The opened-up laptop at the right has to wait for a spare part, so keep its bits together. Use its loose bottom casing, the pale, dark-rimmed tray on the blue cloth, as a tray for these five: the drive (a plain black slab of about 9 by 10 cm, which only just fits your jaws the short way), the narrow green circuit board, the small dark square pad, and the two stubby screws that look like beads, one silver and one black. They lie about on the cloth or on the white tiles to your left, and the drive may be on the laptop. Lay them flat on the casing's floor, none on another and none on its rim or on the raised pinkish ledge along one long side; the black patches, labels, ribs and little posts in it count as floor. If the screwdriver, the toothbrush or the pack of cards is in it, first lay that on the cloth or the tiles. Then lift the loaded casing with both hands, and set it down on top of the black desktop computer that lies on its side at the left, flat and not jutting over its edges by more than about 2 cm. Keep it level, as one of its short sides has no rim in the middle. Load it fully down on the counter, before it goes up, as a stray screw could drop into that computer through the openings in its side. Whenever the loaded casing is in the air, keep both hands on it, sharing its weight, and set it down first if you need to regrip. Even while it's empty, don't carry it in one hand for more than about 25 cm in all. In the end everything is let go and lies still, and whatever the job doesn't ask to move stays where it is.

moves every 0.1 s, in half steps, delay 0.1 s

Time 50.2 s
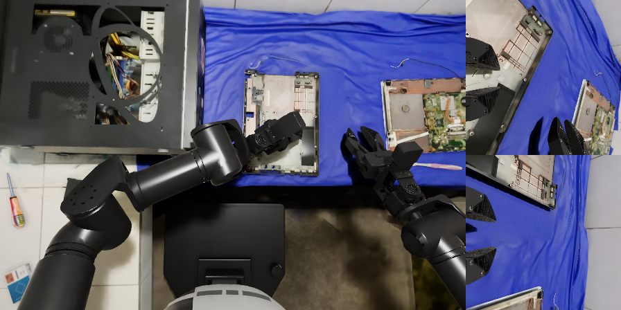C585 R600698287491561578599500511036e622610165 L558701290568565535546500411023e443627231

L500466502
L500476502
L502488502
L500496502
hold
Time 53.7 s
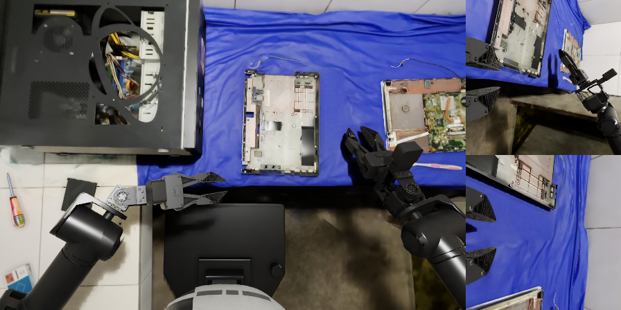C585 R600698287491561578599500511036e622610165 L496682244591542508512493401023e397634165

L283582449503500526500e451432432
L282568431501504528500e453428440
L292548420501508530500e455424450
L308532415501512530500e460426460
L334516420501516526500e467432474
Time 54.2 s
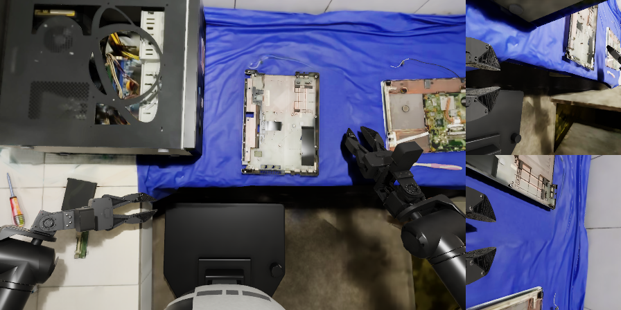C585 R600698287491561578599500511036e622610165 L446698228580560506508500400023e386618151

L363504433499514522500e473444483
L397500449499512518500e479456489
L438498467498508510500e488474495
L473500485e496490496
L492500496
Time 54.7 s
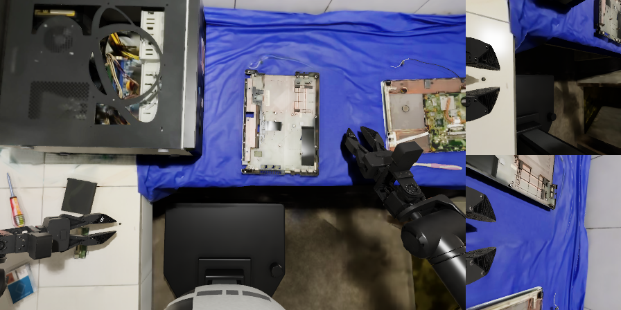C585 R600698287491561578599500511036e622610165 L420698215571570498497500400023e380607147

hold
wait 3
L500510500
L500520500
L502524500
L502522500
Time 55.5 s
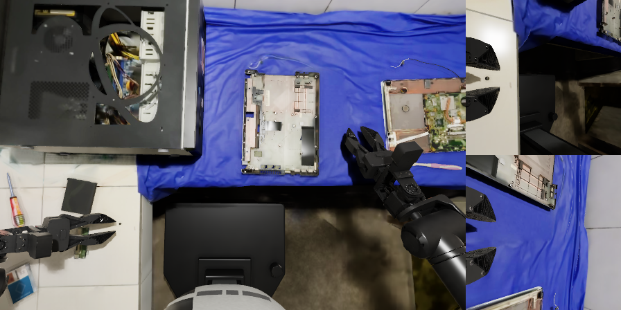C585 R600698287491561578599500511036e622610165 L420701215571571498497500400023e380608148

L502518500
L502516500
L502514500
L500514500
L500514498
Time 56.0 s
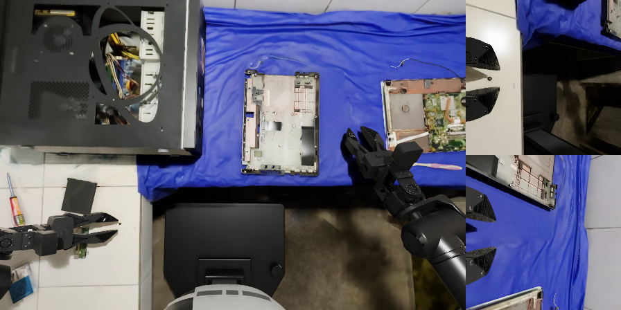C585 R600698287491561578599500511036e622610165 L420704215571571498497500400023e381610150

L502512500
L502512500
L502510500
L502510498
L502510500
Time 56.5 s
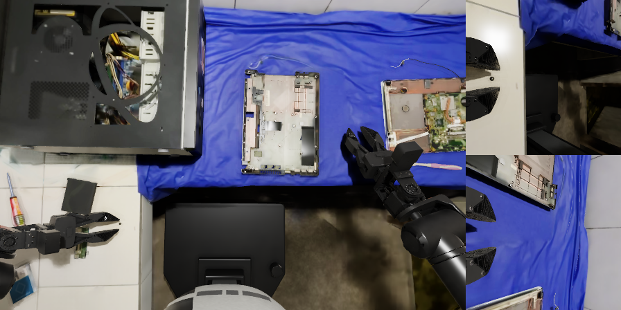C585 R600698287491561578599500511036e622610165 L420707215571571498497500400023e381612151

L502510500
L502510500
L502510498
L502508500
L502508500
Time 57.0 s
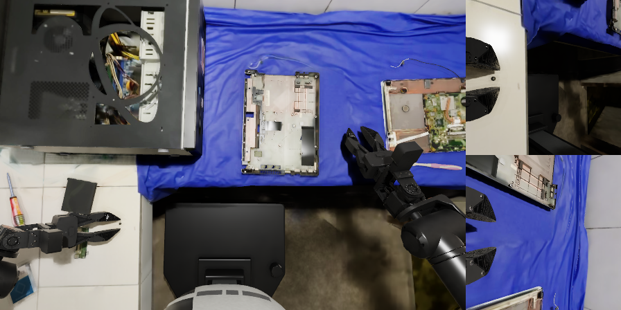C585 R600698287491561578599500511036e622610165 L420709215571571498497500400023e382613152

L502510500
L502510498
L502506500
hold
hold
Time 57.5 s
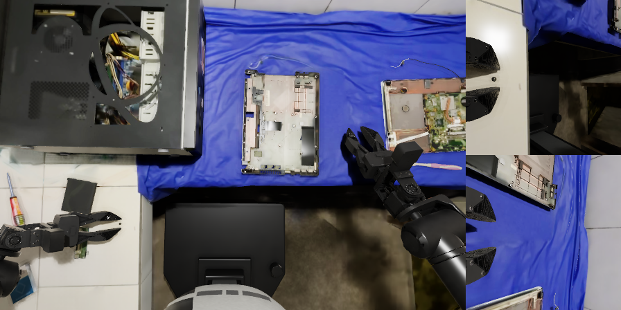C585 R600698287491561578599500511036e622610165 L420710215571571498497500400024e382614152

L500504498
L500504498
L500504498
L500504498
L500504498
L500504496
L500504496
L500504496
L500504496
L500504496
L500504496
L500502496
hold
L500502496500498502475
L500502496500500502475
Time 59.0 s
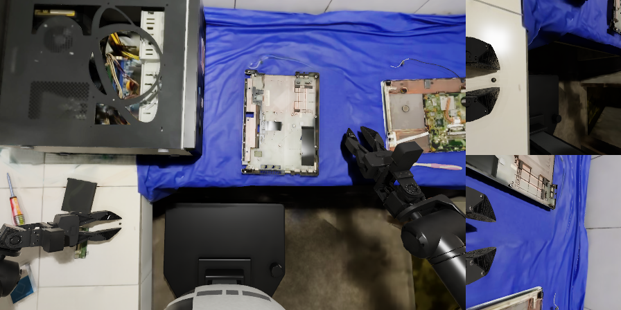C585 R600698287491561578599500511036e622610165 L420710216571570498497500400021e382614152

L498502498500500500482
L498502500498500500495
L498502500498500502495
L498502500500500502495
L498490498
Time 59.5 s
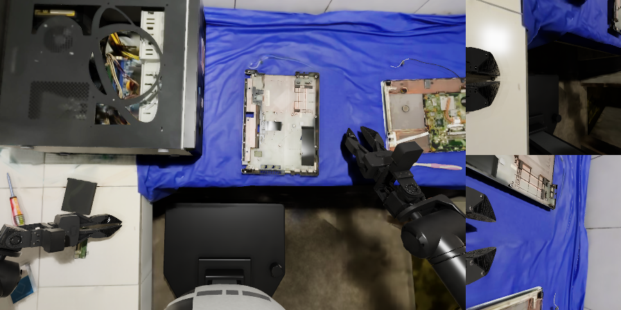C585 R600698287491561578599500511036e622610165 L420710215571571498497500400006e382614152

L498478498
L500468500
L498466502
L500466500
L500468502
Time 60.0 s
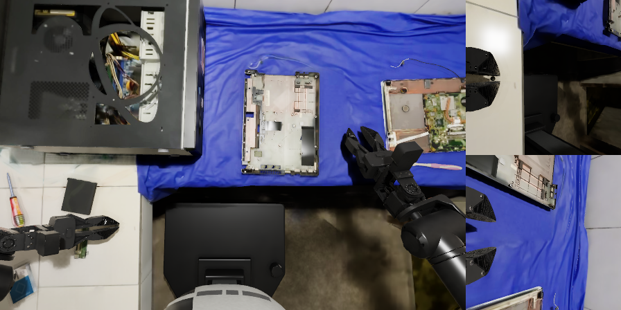C585 R600698287491561578599500511036e622610165 L420705215570571498497500400006e381610149

L500468502
L500466502
L500476500
L500490500
hold
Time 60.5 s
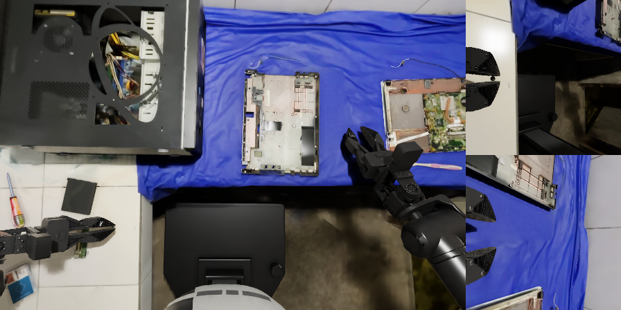C585 R600698287491561578599500511036e622610165 L420699215570571498497500400006e380607147

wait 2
L508496508500498498495e500502500
L529496525502490494495e506510500
L558494549505482488495e512520499
L587490568505474482495e518532499
L610482585505470478495e524540503
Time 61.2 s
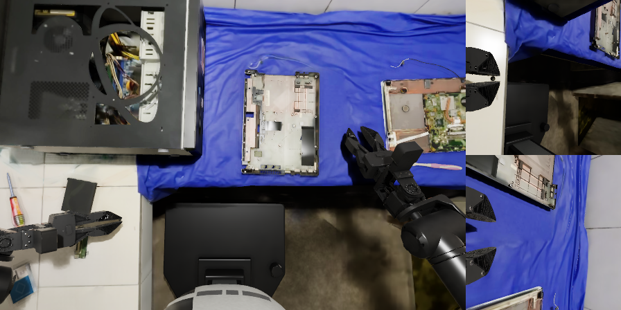C585 R600698287491561578599500511036e622610165 L427698222574567507508502400006e382610147

L629474596505466474495e530548507
L643464599503464470495e535554510
L653454595501466470495e539558514
L658446586497468470495e543560520
L662436574495472470495e545560524
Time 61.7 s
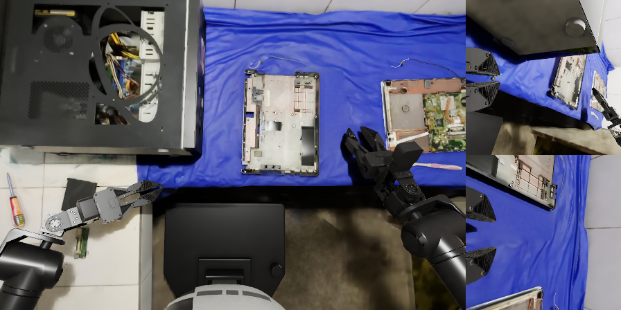C585 R600698287491561578599500511036e622610165 L459691246580550533540497408006e390622149

L661430556493478474495e546556530
L656424536491486476494e546552534
L649422519491492480494e544548536
L632426503491496484494e542542536
L616430490493500488494e538534532
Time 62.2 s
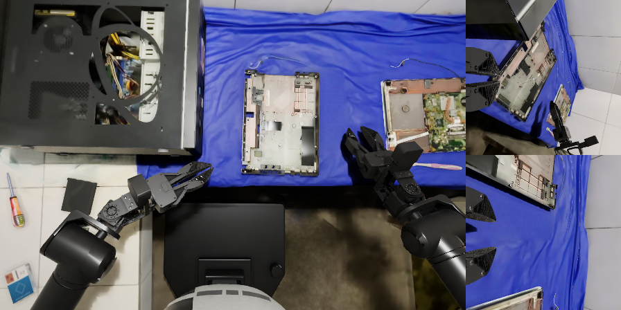C585 R600698287491561578599500511036e622610165 L495676257582538543553480418006e400634156

L591442485496502492494e531528528
L569454485498504494495e523520523
L542470490e515512513
L518486495e506504506
L504494498
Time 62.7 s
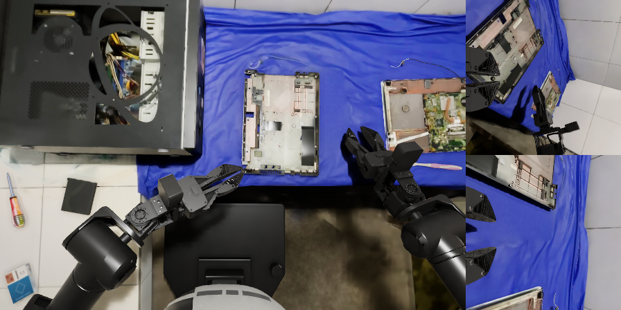C585 R600698287491561578599500511036e622610165 L512665255584536541551475418006e407640161

hold
hold
hold
L504502504e502502506
L515512511498500500495e511510517
L533524522494500498495e522518537
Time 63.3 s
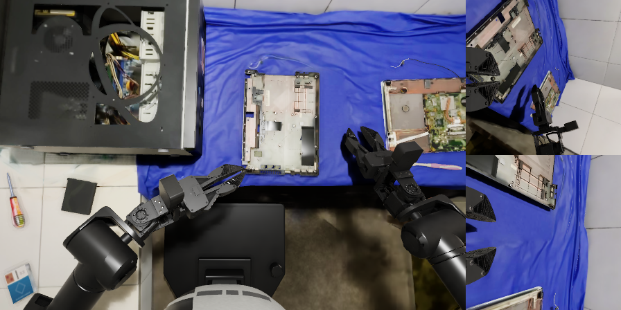C585 R600698287491561578599500511036e622610165 L513665255584536541551475418006e407640163

L552534531492500498495e531524557
L568542539492504500495e540526574
L582546540492506502495e546524590
L594550541492508506495e553518604
L600552539493512510495e558510615
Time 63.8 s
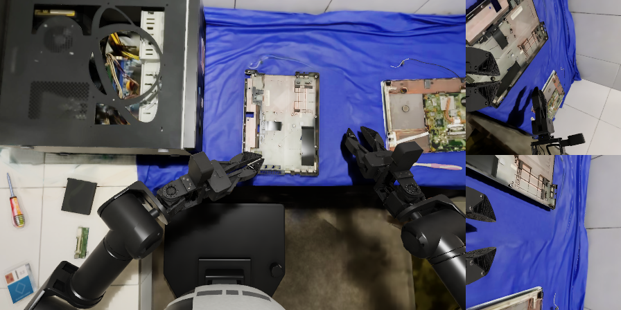C585 R600698287491561578599500511036e622610165 L528675264584539537550469419006e416645179

L600552541497514514495e562498621
L592554544501514520495e562484623
L578556544503514526495e562472623
L559552551508512532495e560460617
L537548558510510534495e555452607
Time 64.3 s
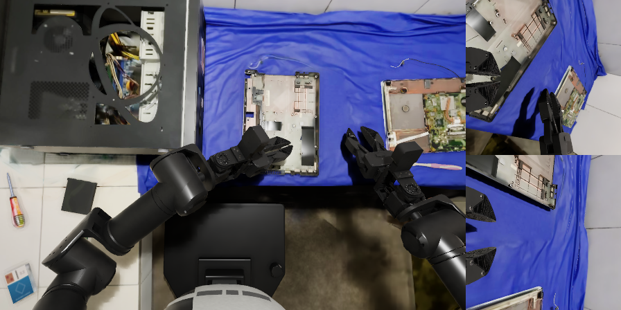C585 R600698287491561578599500511036e622610165 L550691276578556528546478414006e431641209

L519542563512508531495e551448594
L503534568514504531495e544448578
L493524564513502527495e535454560
L490512551511502521495e526462545
L490508533509502514495e515476525
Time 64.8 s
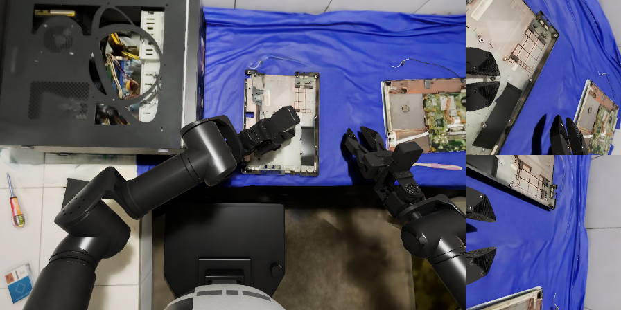C585 R600698287491561578599500511036e622610165 L551698291564570532546498411006e441631227

L497504514504500506495e506490510
hold
hold
hold
hold
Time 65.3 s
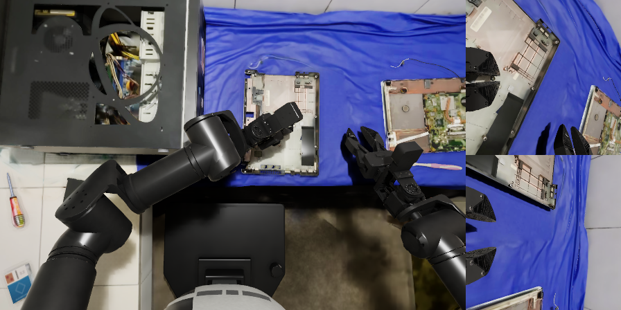C585 R600698287491561578599500511036e622610165 L551699292562571533546500411006e443629229

L502510500
L500524500
L498534496
L498536494
L500532494
L500526496
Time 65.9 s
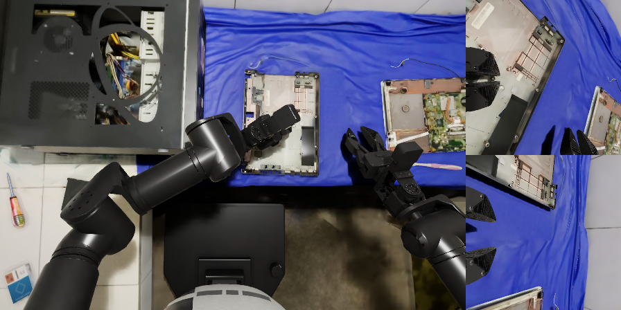C585 R600698287491561578599500511036e622610165 L551704293562571533547501412006e444630229

L500522496
L500514496e500494508
L500510496e498492510
L496504502500500502514
L496502502500500500510
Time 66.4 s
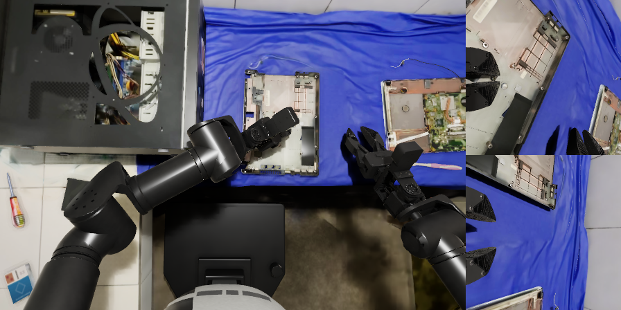C585 R600698287491561578599500511036e622610165 L551708292563571533546500411006e445630229

L498502500500500500508
hold
hold
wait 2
L498490500
L498478500
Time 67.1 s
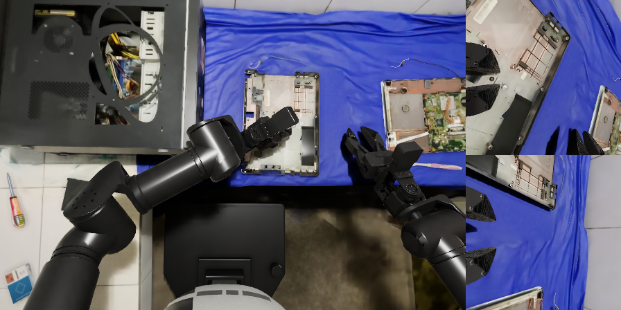C585 R600698287491561578599500511036e622610165 L551708292562571533547500412014e444629229

L502464502500500498540
L502462506502500498540
L502464504502500500533
L502464504500500500514
L502462504
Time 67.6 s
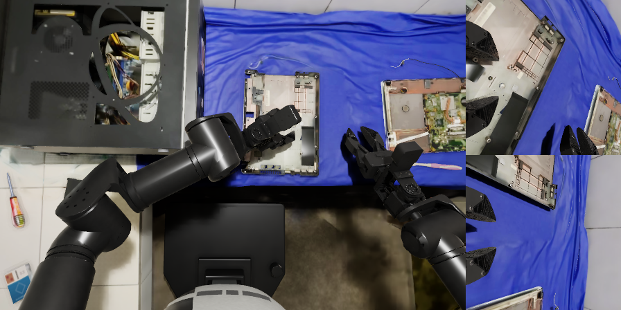C585 R600698287491561578599500511036e622610165 L551701291562572533546500411053e442628230

L500462506e487482517
L502474504e489484515
L500486504
L500496500
hold
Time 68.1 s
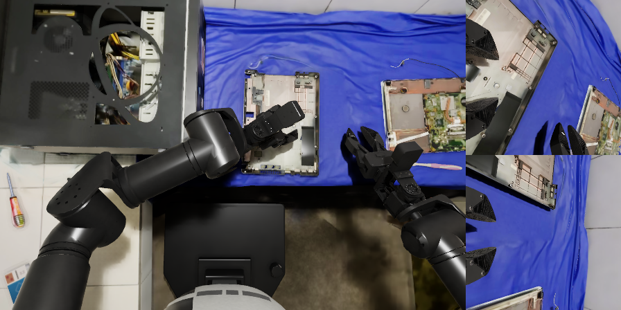C585 R600698287491561578599500511036e622610165 L551696292562571533547500412055e441626233

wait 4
L504498496500500498500e498504496
L511496483496500494500e496512490
L518494465491500486500e493522478
L524488451487498481500e488534467
L523484443485496477500e486542453
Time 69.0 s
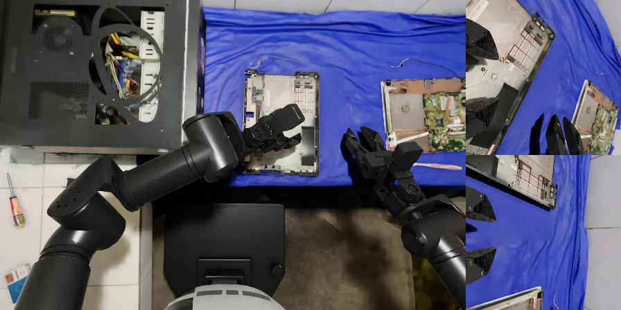C585 R600698287491561578599500511036e622610165 L553695288566569530546494412055e440629230

L523476439483494473500e485548441
L515470439481490471500e480552429
L503464444480486469500e478552417
L488460453480484467500e473552405
L466460464480480467500e471548395
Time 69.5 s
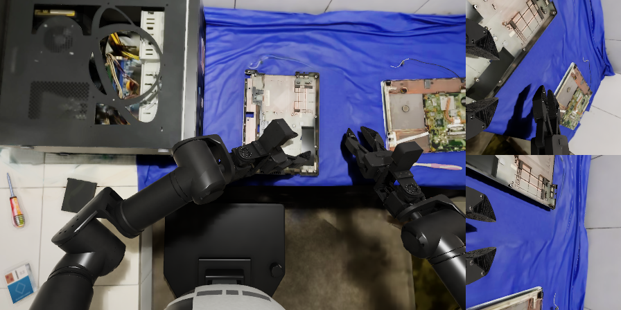C585 R600698287491561578599500511036e622610165 L557687273580555526548469418055e435640213

L445462477483476471500e468540385
L423468486487472475500e466532378
L401476489489470479500e464520372
L381484488489470483500e461508368
L367490487491470488500e461496368
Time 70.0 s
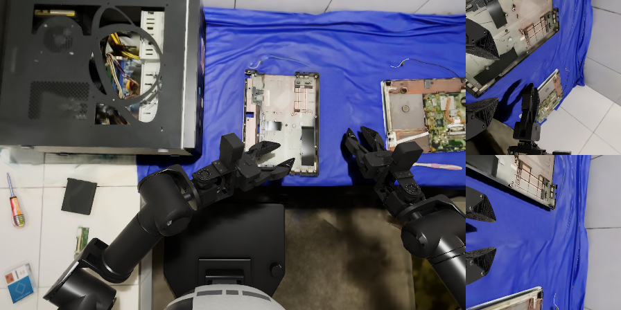C585 R600698287491561578599500511036e622610165 L541678267584539537554448433055e427648185

L359496481496470496500e463484368
L355498473496472502500e464472372
L356496467498476506500e464462380
L362496463500480510500e465452390
L374496456501482512500e467446400
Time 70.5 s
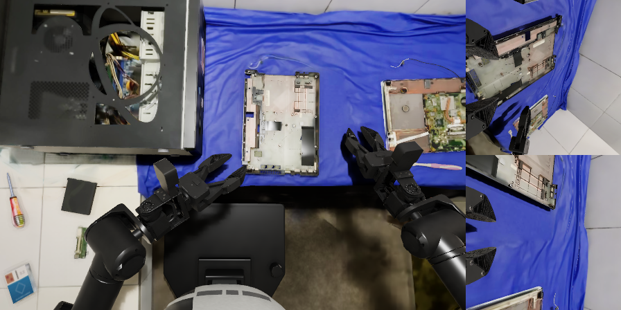C585 R600698287491561578599500511036e622610165 L507676261574539554566446448055e418642154

L386490456501486514500e469442409
L402488455501490516500e472442423
L416486458501494516500e475444437
L434488461501496514500e479450449
L448490469501498512500e484458461
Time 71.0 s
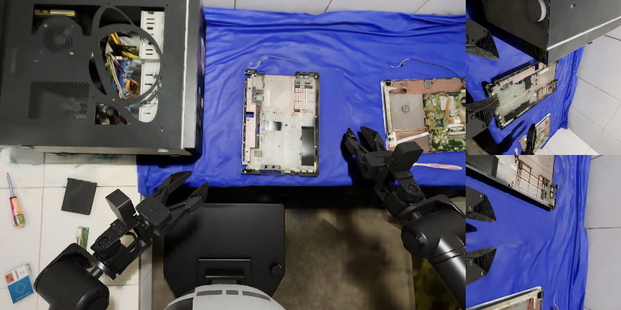C585 R600698287491561578599500511036e622610165 L483673251564546561576455454055e411630135

L465492476500498510500e489468473
L477494487500498506500e493480484
L490498494e498492494
L494500498
hold
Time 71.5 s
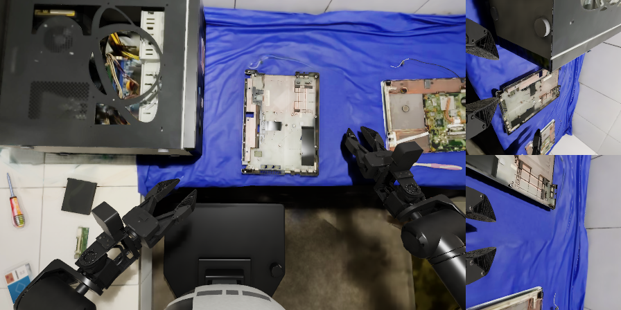C585 R600698287491561578599500511036e622610165 L477671246561549562579459455055e409623129

hold
hold
L490506500e500498498
L468520504498492502500e502490490
L432546503496484506500e505480478
L400566493496478508500e508466466
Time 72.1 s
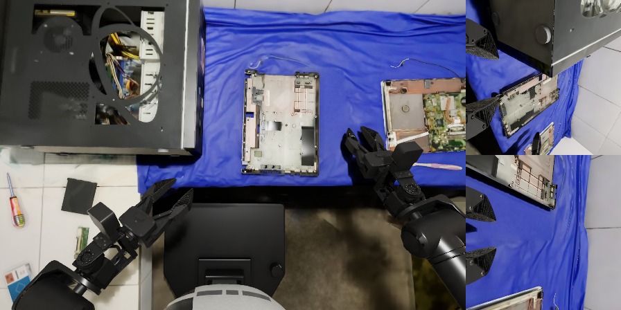C585 R600698287491561578599500511036e622610165 L473673247559550564581459457055e409621128

L369582478496474510500e510454455
L344592456495472516500e512444451
L324592431493472522500e514438449
L315582405493474524500e516430449
L314570383493478528500e516426453
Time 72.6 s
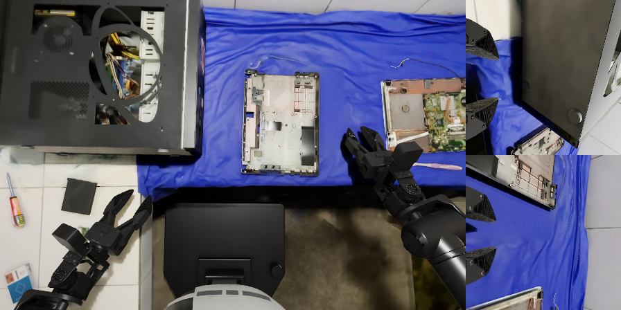C585 R600698287491561578599500511036e622610165 L438691239537556574592470476055e411610117

L321554367491482530500e516426459
L337534362489488531500e514428465
L359516367489494529500e513434473
L386504381491496524500e511442479
L417498406493498518500e509456486
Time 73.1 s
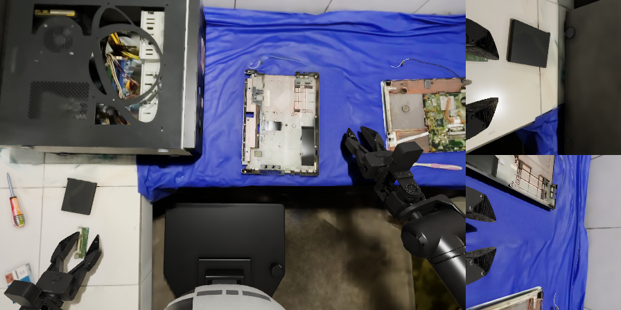C585 R600698287491561578599500511036e622610165 L399699209514566574599493487055e415593109

L451498438495500512500e506472492
L479500473498500506500e504488496
L494500492
L498502496
hold
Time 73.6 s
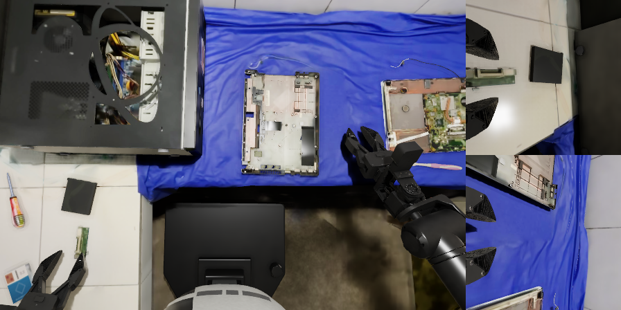C585 R600698287491561578599500511036e622610165 L391698199509568573599500487055e416588107

L498502496
hold
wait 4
L500510500500498500500
L500518498500496500500
L502520498500494500500e478500509
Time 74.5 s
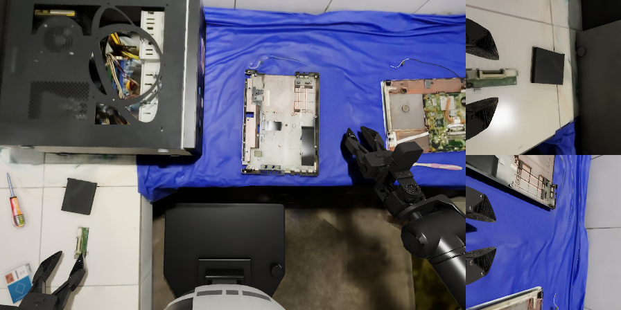C585 R600698287491561578599500511036e622610165 L390699199509568573599500488055e416588107

L502518498e472496509
L506520496498498498500
L502518496
L502514500
L502514498e478498509
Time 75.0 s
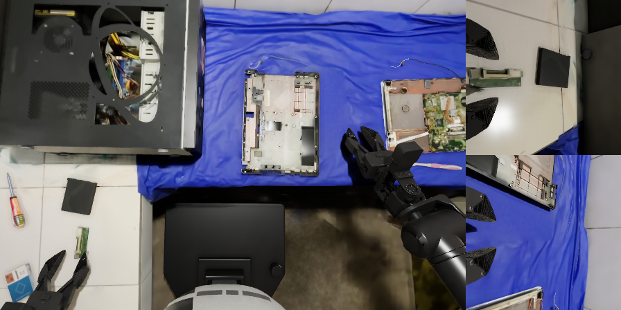C585 R600698287491561578599500511036e622610165 L390703198506568573600500491055e413590109

L502512500e477498511
L504514498
L502512498
L502508500
L502508500
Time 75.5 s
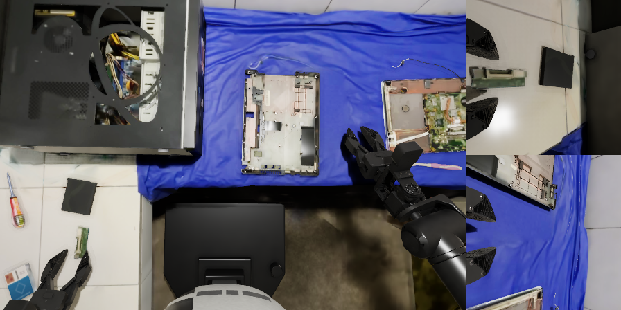C585 R600698287491561578599500511036e622610165 L390706198506568573600500492055e410591110

L500510500500498500500e488500507
L500510502e486500507
L504510500
L502508498
L502508500
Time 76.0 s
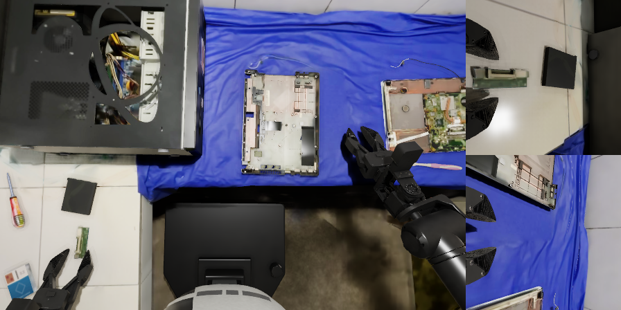C585 R600698287491561578599500511036e622610165 L390708198505568573600500492055e409592111

L502510500
L502510502
L502508500
L502504500
hold
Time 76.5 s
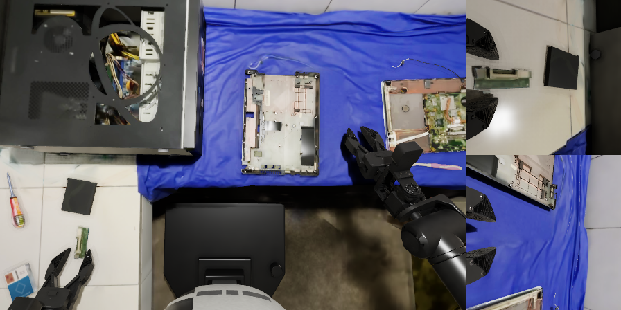C585 R600698287491561578599500511036e622610165 L390710198505568573600500493055e409593111

hold
hold
L502500502500500500460
L500500502500500500460
L500500502500500500460
L500500500500500500471
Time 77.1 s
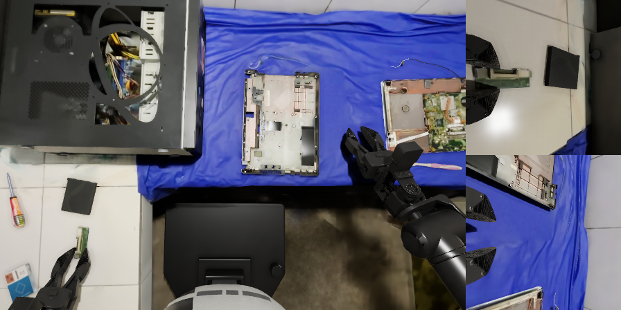C585 R600698287491561578599500511036e622610165 L390710198505568573600500492028e409593111

L500500500500500500473
L500500500500500500473
L500500500500500500473
L500488500
L500476500
L498468500
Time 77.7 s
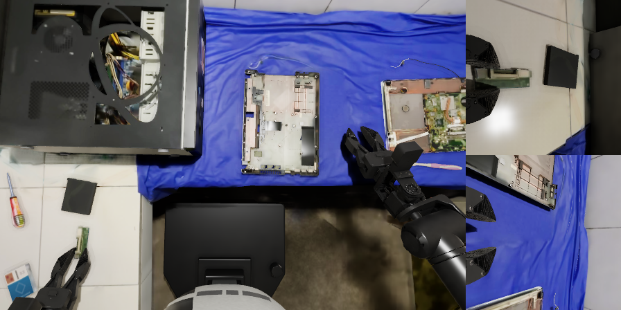C585 R600698287491561578599500511036e622610165 L391709198506568573600500492028e409592111

L498468500
L498468500
L496468500
L496468498
L498468498
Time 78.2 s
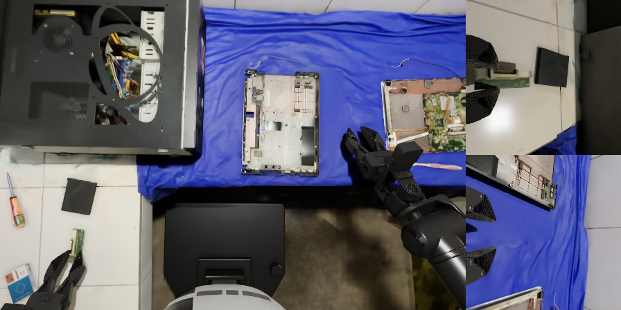C585 R600698287491561578599500511036e622610165 L391700198506568573600500492028e408585110

L498480498
L496480500e490474502
L496474500e490470502
L500468500
L500468502
